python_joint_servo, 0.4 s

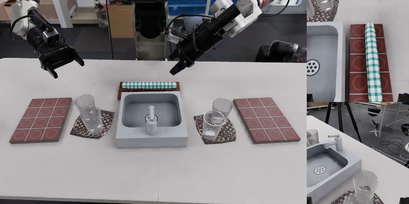R joints 19 -58 13 -98 11 -42 -50, 238 -270 198, 66 71 -26, 73 -68 0, 87. L joints -4 55 -30 -128 68 48 147, 159 95 171, 1 -69 -72, -100 -1 0, 87. Camera 811 32 600, -72 -1 -69, -2 100 0
right.servo_j([0.325, -1.010, 0.223, -1.711, 0.195, -0.735, -0.880])
right.gripper.move(0.087)
left.servo_j([-0.071, 0.964, -0.531, -2.236, 1.184, 0.845, 2.559])
left.gripper.move(0.087)

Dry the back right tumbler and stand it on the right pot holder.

right.servo_j([0.342, -1.021, 0.211, -1.727, 0.190, -0.732, -0.878])
right.gripper.move(0.088)
left.servo_j([-0.084, 1.011, -0.548, -2.232, 1.214, 0.800, 2.559])
left.gripper.move(0.088)
